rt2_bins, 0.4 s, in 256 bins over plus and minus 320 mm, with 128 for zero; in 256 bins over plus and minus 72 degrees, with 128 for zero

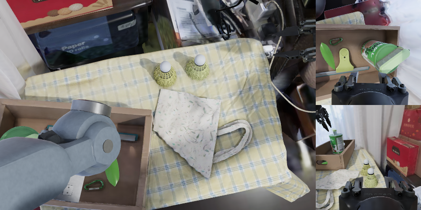R 537 -298 160, 23 90 -36, 97 -26 -3, 49. L 399 228 213, 26 29 -92, 32 88 36, 48. Camera 172 68 1098, 29 -6 -96, -22 -98 0

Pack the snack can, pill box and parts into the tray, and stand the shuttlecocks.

1 128 128 128 128 128 128 132 128 128 128 128 128 128 134
